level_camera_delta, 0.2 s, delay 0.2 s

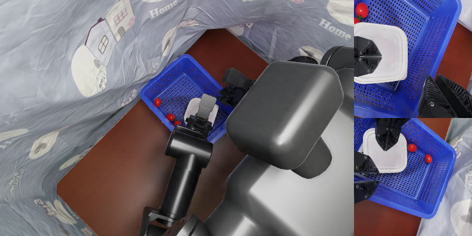R 166 1074 325, -45 87 21, 38 -3 92, 13. L 96 1149 264, 16 88 46, 93 2 -36, 0. Camera 1273, 0 98 22, 100 0 0

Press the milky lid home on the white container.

R500500500500500500499 L500505499500500500501
